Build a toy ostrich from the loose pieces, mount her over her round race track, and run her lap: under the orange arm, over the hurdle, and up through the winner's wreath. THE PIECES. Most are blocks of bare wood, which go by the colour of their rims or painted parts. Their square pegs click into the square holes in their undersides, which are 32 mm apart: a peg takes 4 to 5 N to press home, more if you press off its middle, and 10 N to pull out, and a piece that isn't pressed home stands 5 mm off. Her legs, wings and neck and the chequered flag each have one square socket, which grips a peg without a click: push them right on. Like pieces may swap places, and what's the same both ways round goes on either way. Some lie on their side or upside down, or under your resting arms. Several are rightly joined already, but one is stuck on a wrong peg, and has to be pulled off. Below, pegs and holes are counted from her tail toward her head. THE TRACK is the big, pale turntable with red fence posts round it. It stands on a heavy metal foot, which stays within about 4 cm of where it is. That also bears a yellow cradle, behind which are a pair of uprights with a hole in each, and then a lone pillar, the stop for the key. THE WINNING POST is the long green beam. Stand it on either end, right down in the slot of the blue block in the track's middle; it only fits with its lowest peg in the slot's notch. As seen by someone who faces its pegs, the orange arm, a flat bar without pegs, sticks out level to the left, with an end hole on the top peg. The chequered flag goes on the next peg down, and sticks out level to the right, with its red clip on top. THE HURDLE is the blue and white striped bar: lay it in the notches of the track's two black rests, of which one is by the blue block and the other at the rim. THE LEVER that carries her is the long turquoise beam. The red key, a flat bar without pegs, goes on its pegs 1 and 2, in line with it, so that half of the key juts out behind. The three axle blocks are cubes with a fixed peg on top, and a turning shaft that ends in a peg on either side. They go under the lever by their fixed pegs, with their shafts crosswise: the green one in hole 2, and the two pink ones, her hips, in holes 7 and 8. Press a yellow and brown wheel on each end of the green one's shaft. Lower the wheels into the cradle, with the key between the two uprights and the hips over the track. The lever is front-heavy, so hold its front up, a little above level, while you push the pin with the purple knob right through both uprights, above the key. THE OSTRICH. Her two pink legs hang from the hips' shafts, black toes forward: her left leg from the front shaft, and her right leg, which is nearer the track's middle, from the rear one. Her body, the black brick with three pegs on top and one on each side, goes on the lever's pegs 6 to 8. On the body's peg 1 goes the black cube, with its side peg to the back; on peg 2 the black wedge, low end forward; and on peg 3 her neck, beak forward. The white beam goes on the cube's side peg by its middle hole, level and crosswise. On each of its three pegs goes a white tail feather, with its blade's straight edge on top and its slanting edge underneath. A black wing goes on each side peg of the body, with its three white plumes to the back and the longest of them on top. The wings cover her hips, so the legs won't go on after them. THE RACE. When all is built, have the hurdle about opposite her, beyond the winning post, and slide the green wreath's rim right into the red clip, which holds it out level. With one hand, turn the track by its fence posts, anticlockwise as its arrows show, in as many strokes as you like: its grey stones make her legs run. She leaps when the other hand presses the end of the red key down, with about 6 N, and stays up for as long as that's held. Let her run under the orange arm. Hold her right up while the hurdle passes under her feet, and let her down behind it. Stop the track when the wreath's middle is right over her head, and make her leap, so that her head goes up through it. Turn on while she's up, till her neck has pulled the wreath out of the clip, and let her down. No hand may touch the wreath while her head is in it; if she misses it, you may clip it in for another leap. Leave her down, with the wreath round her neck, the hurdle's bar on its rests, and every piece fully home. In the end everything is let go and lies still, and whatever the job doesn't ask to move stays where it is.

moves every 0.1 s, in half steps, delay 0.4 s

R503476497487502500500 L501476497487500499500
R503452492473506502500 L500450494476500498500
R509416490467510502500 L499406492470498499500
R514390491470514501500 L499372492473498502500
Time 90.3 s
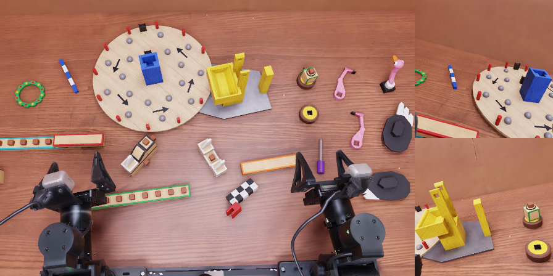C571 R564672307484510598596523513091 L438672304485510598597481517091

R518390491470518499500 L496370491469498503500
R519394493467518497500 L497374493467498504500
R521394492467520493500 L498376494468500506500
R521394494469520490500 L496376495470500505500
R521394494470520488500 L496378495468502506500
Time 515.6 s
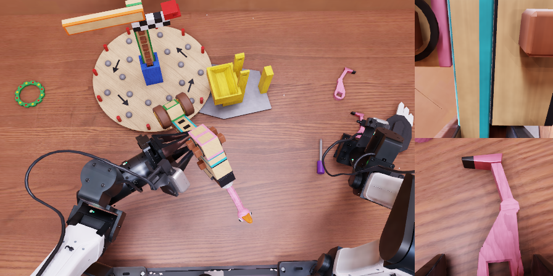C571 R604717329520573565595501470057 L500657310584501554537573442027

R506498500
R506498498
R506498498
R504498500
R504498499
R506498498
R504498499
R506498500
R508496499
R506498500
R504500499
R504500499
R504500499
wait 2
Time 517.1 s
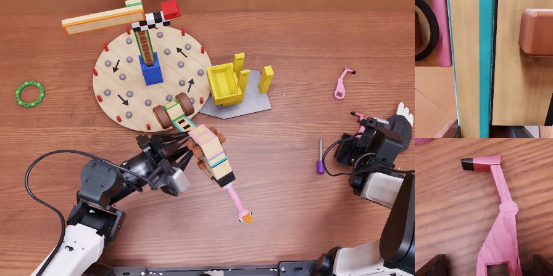C571 R604717329520573566596500470057 L500657310584501554537573442027

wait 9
R505500496
R511500494
R509500495
hold
hold
hold
hold
R497500499499500503460
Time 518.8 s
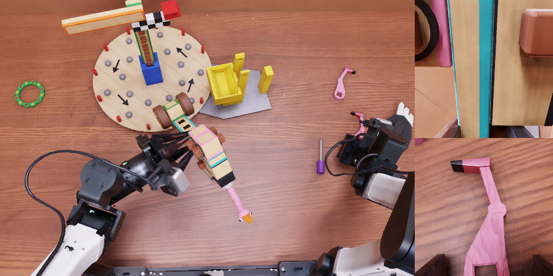C571 R606717329522572565595499469057 L500657310584501554537573442027

R497500499499500503460
R498500501501500502464
R498498501501500502473
R498500501501500502473
R498498501501500502473
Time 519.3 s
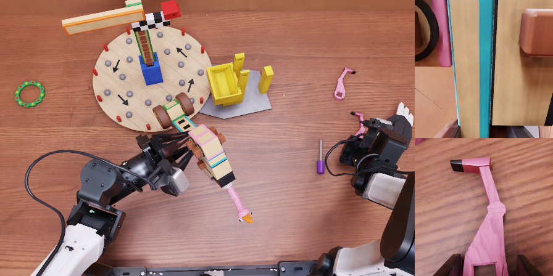C571 R606717328522573565595499469028 L500657310584501554537573442027

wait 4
R497464503503500501490
R498430507506498500490
R471398507509496512490
R446374516515494524490
R423376518518494536490
R406388518517494545490
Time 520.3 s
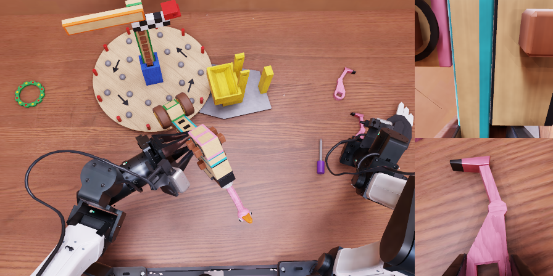C571 R605715326520575562595499470028 L500657310584501554537573442027

R397404511509496552490
R396406507506496555490
R397404509506496555490
R396402507503496554490
R394404503497496555490
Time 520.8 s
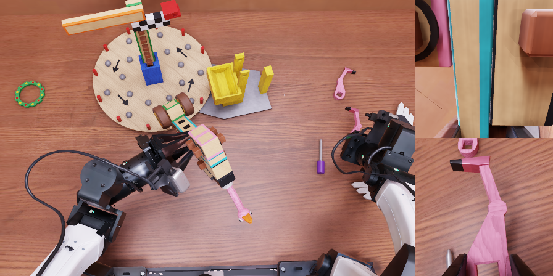C571 R590695323499579562593523472028 L500657310584501554537573442027

R396404503495496555490
R401412503490496553490
R402422501487496550490
R429444503491496538490
R427448500484496538490
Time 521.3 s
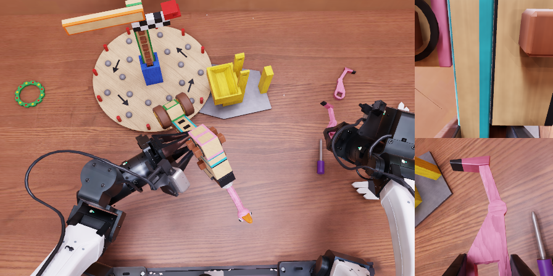C571 R573682322474578556582548470028 L500657310584501554537573442027

R417444495477494541490
R402428494475492546490
R397420494473492547490
R397418492470490545490
R398418489468490546490
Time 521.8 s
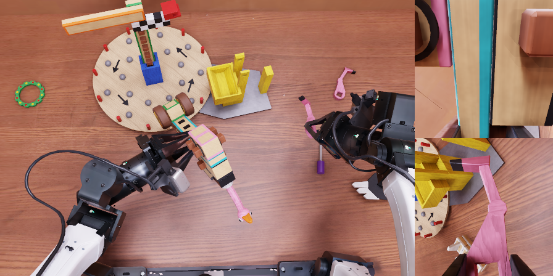C571 R558672320453576546569564465028 L500657310584501554537573442027

R400418489463490544490
R399420487461490543490
R399420487459490539490
R399422482458488537490
R412436482466490530490
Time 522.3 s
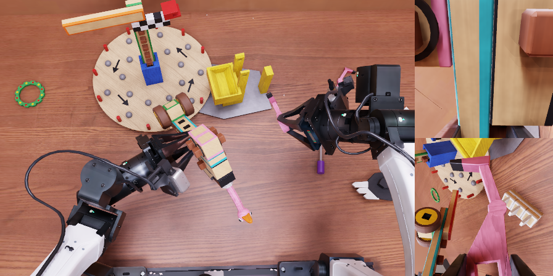C571 R540658318432569526553570453028 L500657310584501554537573442027

R427452483474494523490
R444466481478496515490
R453472483481496512490
R461476487485496510490
R470482490490496508490
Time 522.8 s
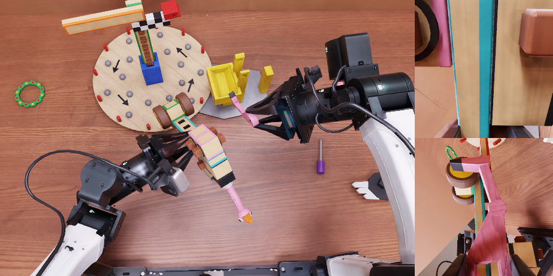C571 R522645315419558506543567440028 L500657310584501554537573442027

R474486488493496505490
R474488488495498504490
R472490489
R472490489
R475492486
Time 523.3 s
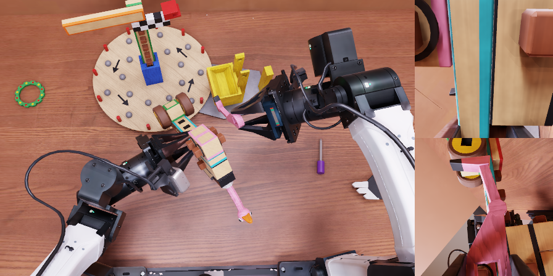C571 R518643314417556502542564435028 L500657310584501554537573442027

R482494486
R489498487
R493498488
R493498488
R493498488
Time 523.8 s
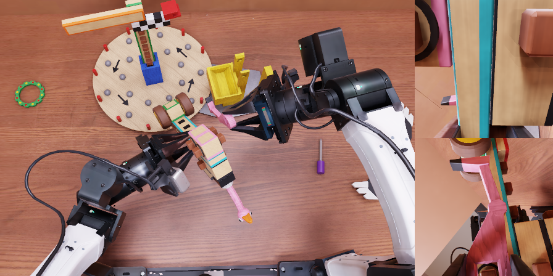C571 R514642313416555501541563434028 L500657310584501554537573442027

R493498488
R493498488
R493498488
R496498491
R498498494
hold
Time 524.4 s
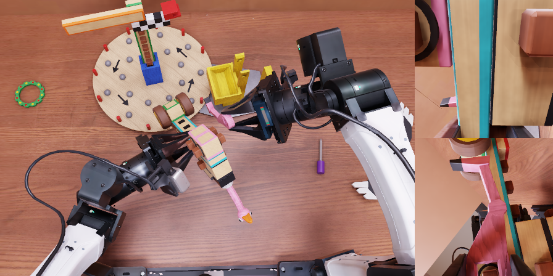C571 R513642312416555500541563434028 L500657310584501554537573442027

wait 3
R496502495502498499490
R493500492502496499490
R489500489
R487500488502494499490
R489500487500494500490
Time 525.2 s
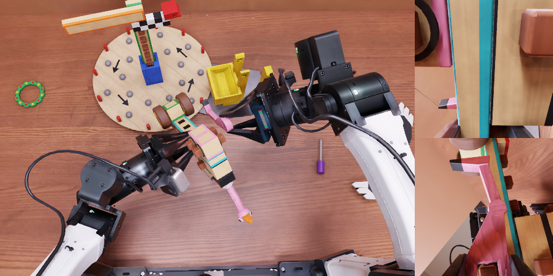C571 R513642311416555500541563435028 L500657310584501554537573442027

R493500492
hold
hold
hold
R499498498502498499490
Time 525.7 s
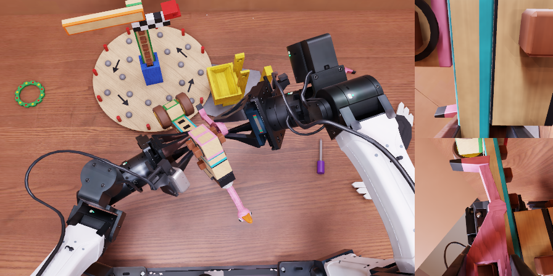C571 R510642309416555498544564437028 L500657310584501554537573442027

R497494499
R497494499
R500494500
R501494502
R501494502
R501494502
R501494502
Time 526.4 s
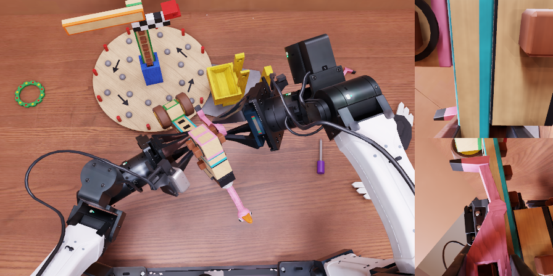C571 R510642309417555497544564437028 L500657310584501554537573442027

R501494502
R501494502
R501494502
R499494503
R499494503
R499494503
R499494503
R500492504505500502490
